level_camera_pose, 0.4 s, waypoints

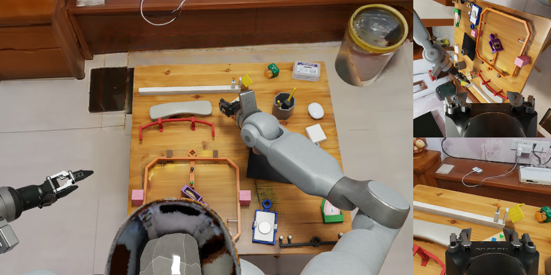R 79 1230 741, -19 64 74, 96 -3 27, 62. L -291 998 372, 61 61 50, -62 76 -18, 78. Camera 1318, 0 90 44, 100 0 0
R520807435481564574596497527062 L427750343561561550438576482078

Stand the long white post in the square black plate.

R521808440489564576599499515063
